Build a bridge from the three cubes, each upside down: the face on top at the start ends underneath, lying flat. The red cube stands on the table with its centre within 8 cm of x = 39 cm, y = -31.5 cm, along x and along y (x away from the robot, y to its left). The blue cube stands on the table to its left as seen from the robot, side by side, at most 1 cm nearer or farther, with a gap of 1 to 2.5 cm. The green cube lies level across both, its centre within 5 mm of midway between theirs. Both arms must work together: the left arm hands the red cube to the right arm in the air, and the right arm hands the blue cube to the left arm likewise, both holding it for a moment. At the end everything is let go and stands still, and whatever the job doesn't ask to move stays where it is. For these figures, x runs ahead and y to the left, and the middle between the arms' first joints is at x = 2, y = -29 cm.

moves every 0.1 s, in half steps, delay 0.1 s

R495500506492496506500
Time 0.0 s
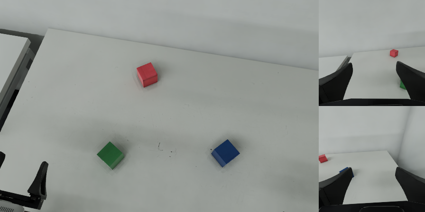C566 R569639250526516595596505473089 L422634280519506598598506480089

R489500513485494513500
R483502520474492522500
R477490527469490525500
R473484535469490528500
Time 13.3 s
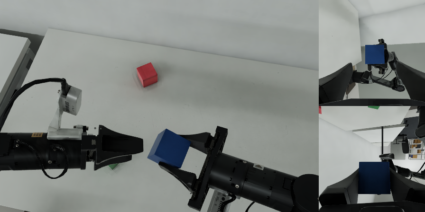C566 R498610279412525540458497409048 L485605277596528509529405492089

L556510508502498499500
L539510513
L535510514503496500485
L533510511503496500485
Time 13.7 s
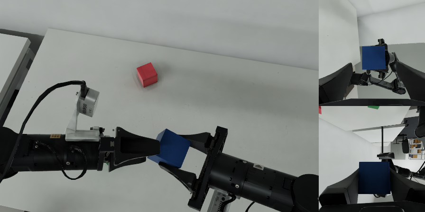C566 R498610279412525540458497409048 L492607277596527509528404492082

L533510511504498502492
L527508510
L524508509
L522508506
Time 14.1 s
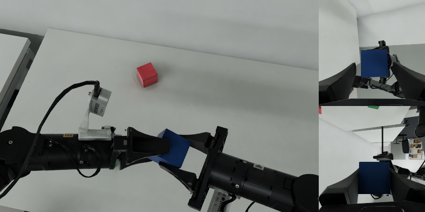C566 R498610279412525540458497409048 L496608278596527510528404492074

L522506506
L521506505
L518504504
L511504502504500502460
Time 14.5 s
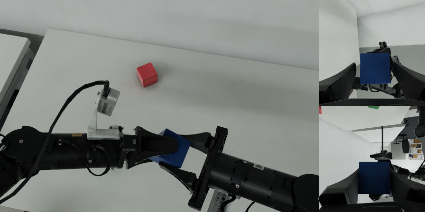C566 R498610279412525540458497409048 L499609279596527510528404492074

L507502502504500502460
L504500502504500502460
L503500500504500502460
L503500500504500502460
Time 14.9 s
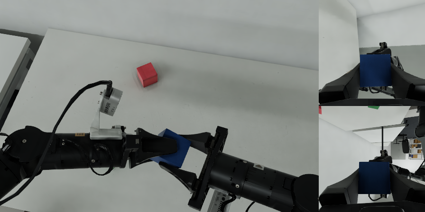C566 R498610279412525540458497409048 L500609279596527510528404492048

L503502500504500502460
hold
hold
hold
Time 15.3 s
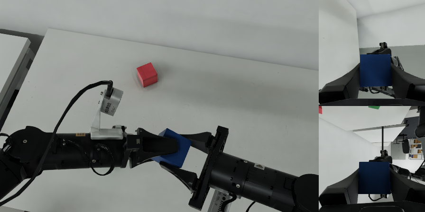C566 R498610279412525540458497409048 L500609279596527511528404492048

hold
R497500500500500500535
R500500500500500500535
R500500500500500500529
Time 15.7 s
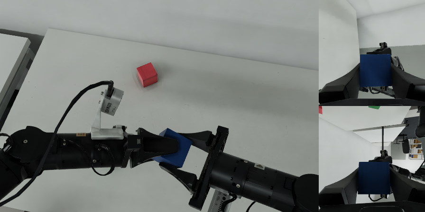C566 R498610279412525540458496409072 L500609279596527511529405490048

R501500502502500499509
hold
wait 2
R527494490502500499507 L485496506498498501490
R555486477503500498507 L472492513498498504490
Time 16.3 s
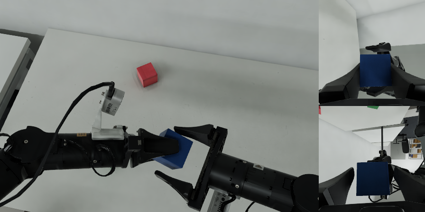C566 R499610279412525540458496409084 L500609279595528511529405490048

R557486473 L471490511
R540488470514498492500 L472496513503498515490
R525494477527498485500 L472504516509496526490
R518496487537496480500 L474522522512494536490
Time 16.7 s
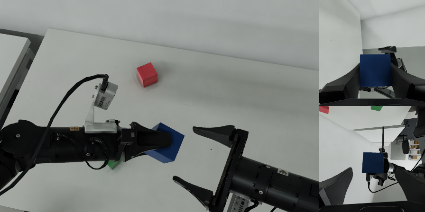C566 R506607276413525542458504409088 L496610282593535512537408489048

R515496494543494478500 L477536527511492542490
R513498498543494478500 L482548533512490543490
R512496499545494477500 L488558538513488545490
R508496501544494475500 L493568545516488545490
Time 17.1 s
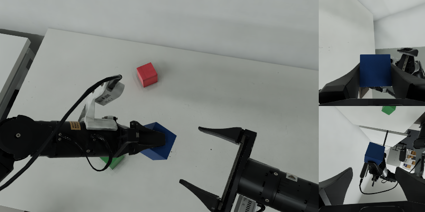C566 R508605276414525544464530412088 L493617284582556515558420485048

R508494504544492475500 L495572554518486544490
R508494507544494475500 L497574560521486542490
R508490511547494476500 L500574560522486541490
R507492510533496483500 L500544550520488527490
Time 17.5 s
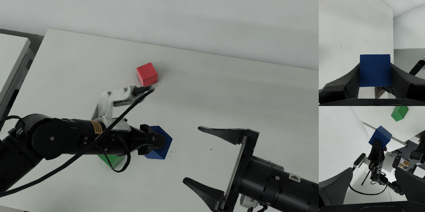C566 R509605276414525544474553419088 L492631289563575518577439483048

R508492511533498483500 L502542550523490525490
R508492514534498482500 L506546555525490527490
R507494512529498486500 L505536551525492521490
R506492515531498485500 L506542552527492523490
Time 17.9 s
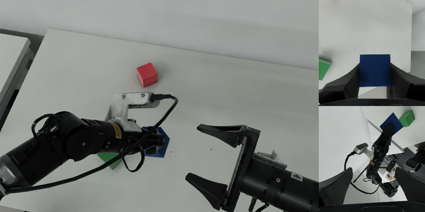C566 R509603276414525545483568429088 L491642292548585522588455483048

R506492518533498483500 L509546556531494525490
R506494518528500487500 L511534552529496519490
R505496521529500486500 L511538552530498520490
R505494524531500485500 L514542552532500523490
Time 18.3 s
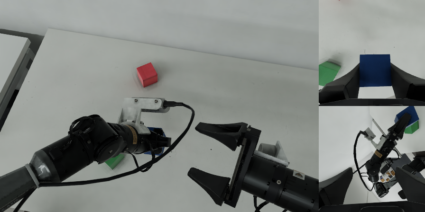C566 R509602277414524545491580440088 L491653296533590528594471483048

R505494524528500487500 L516532548531500519490
R504494522528500487500 L516538548531502519490
R504494522529500486500 L516542548533502521490
R504494522529500486500 L518542544531502519490
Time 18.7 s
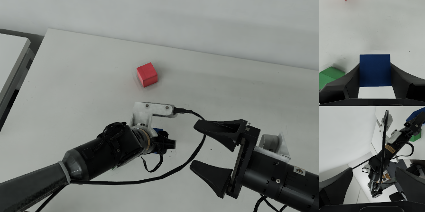C566 R509601278414524546500588453088 L491664299517592535598488483048

R504492522529500486500 L516536538529504513490
R503492520528500487500 L517526533528506507490
R504494519524500489500 L517516530525508504490
R504494519521500492500 L513512525522508503490
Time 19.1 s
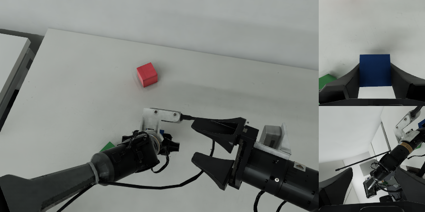C566 R509600280415523546508594467088 L492674302507590542599499486048

R505496516514502495500 L510500520518510501490
R503494518523500491500 L509488516517510500490
R504490519532498486500 L508482514516512498490
R504488522540496480500 L508482514513512498490
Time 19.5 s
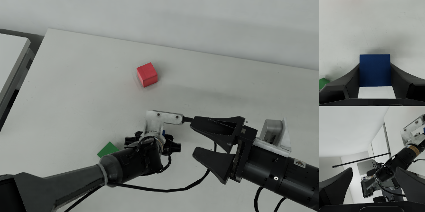C566 R509599281414522547514597478088 L492676303506589545599500487048

R504486522545496480500 L506480515513512498490
R504486522545496480500 L505480514512512499490
R505488521546496478500 L504482512512510499490
R505488521543498481500 L503482510510508500490
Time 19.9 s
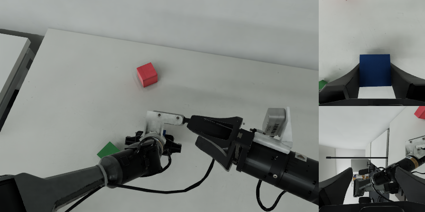C566 R509598283414521547526597503088 L493676304507588547599501483048

R506488518539498482500 L503484508507504500490
R506492515524500489500 L504490505
R507494512514502495500 L503494500
R506498511504504499500
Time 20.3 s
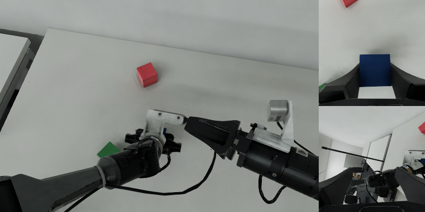C566 R509597285414521547533593519088 L493674305508587549598501481048

R504496509
R504496509
R504496509
R506498508
R505498506
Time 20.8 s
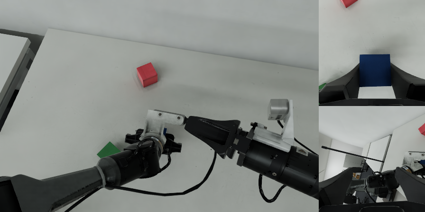C566 R509596285415520548532593519088 L493674304509587549598501481048

R504500505
R502500503
hold
hold
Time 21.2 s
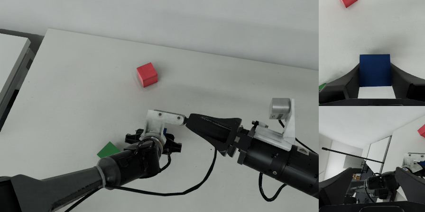C566 R510596286415520549533593519088 L493674304509587549598501481048

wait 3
L498510501
L500520500
L500522500
L500526497
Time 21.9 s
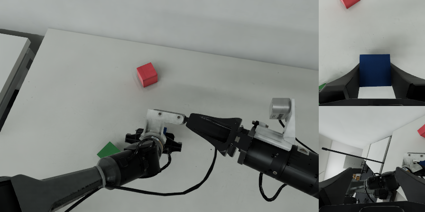C566 R510596286415520549533593519088 L493674305508586550598500483048

L499524496500502500526
L499522496498502501526
L499520496498502501522
L499518496
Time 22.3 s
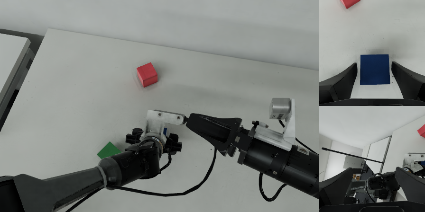C566 R510596286415520549533593519088 L494675305509586551599500483073

L499518496
L498518494
L496516495
L494486482498502501515
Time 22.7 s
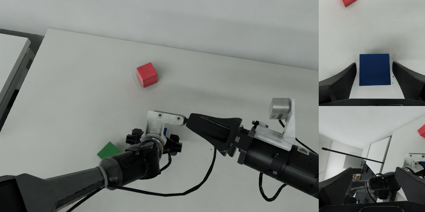C566 R510596286415520549533593519088 L493677305509586550598500482073

L491456472498502501515
L486432468496510501508
L480418470492516503500
L470430503490526507500
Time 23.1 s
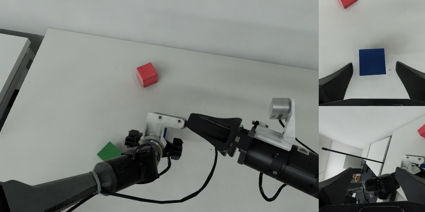C566 R510596286415520549533593519088 L493669301512587548597499477088

L462442536490532507500
L468456551494528505500
L474460562497528502500
L475462568500526500500
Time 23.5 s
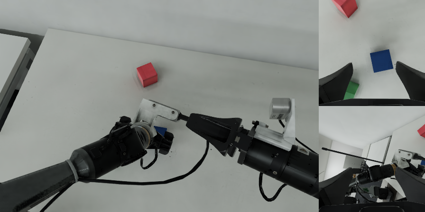C566 R510596286415520549533593519088 L487663306514590541592503461088

L477460577502528499500
L484470556500518497500
L488476558500518497500
L487480567501520494500
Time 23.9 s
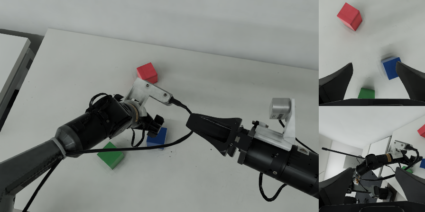C566 R510596286415520549533593519088 L483658316518590539586505449088

L485478581502524493500
L491480562502516493500
L494478562504516492500
L492478570503520490500
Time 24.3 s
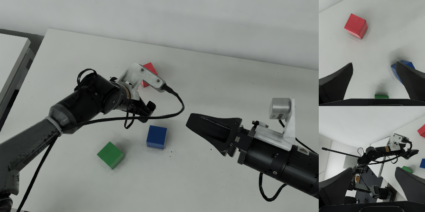C566 R510596286415520549533593519088 L479658327521591537580505440088

L490476584504526489500
L493476565504518489500
L497478564506520488500
L500478564507522485500
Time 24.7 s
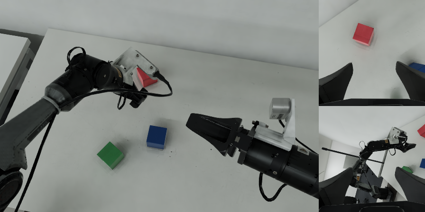C566 R510596286415520549533593519088 L476658338526590533572505430088

L503478568507526485500
L502476553507518485500
L508476544505518484500
L512476540506518481500
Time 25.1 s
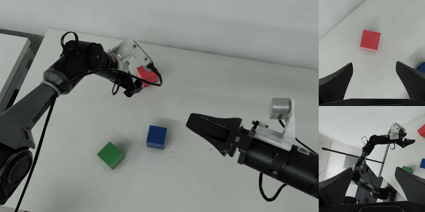C566 R510596286415520549533593519088 L474660346532590530562504421088

L517476537506518481500
L514474532504516482500
L515472527505512484500
L516466518505508484500
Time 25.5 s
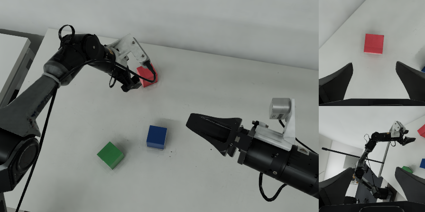C566 R510596286415520549533593519088 L474662351537589526553503415088

L519466516504508482500
L521468515504510482500
L522472516503514480500
L523472515503514480500
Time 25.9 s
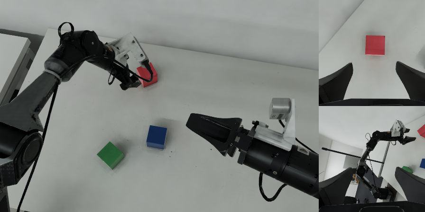C566 R510596286415520549533593519088 L474664353540589524547503412088

L521468512503510480500
L520462507504504482500
L518456504504500482500
L518454504504498482500
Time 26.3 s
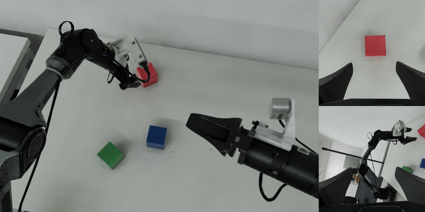C566 R510596286415520549533593519088 L474666354542588521542502409088

L518454504503498483500
L518456504503496483500
L516458505504496485500
L512466503503498488500
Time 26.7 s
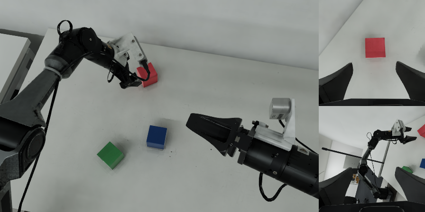C566 R510596286415520549533593519088 L476664354546586522543500410088

L508476501502500493500
L504488502
L501496502
hold
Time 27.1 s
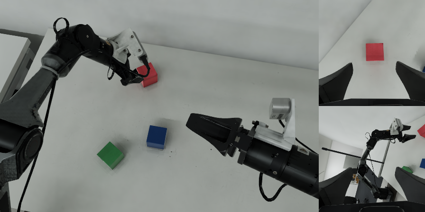C566 R510596286415520549533593519088 L477660355548585523543500410088

hold
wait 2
L516526505
L533550511
L539562513
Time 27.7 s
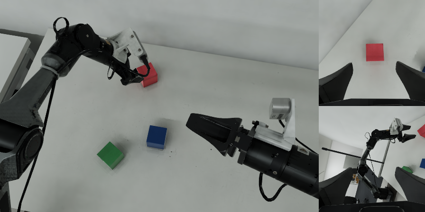C566 R510596286415520549533593519088 L477662355548585523543500410088

L547576517500498500485
L551578519502498499485
L548570522502496499492
L533546515502496499460
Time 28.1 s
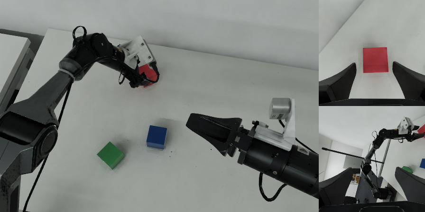C566 R510596286415520549533593519088 L484674357548585522543499410073

L519520509502496499460
L510504507503498498460
L508500507504498499460
L506500505504498499460
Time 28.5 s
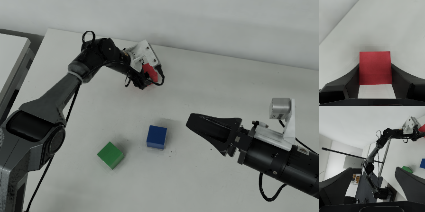C566 R510596286415520549533593519088 L485677358548585522544499410048

L506500505503498500460
L506476498496492495490
L506450491490484490490
L502428476483476483490
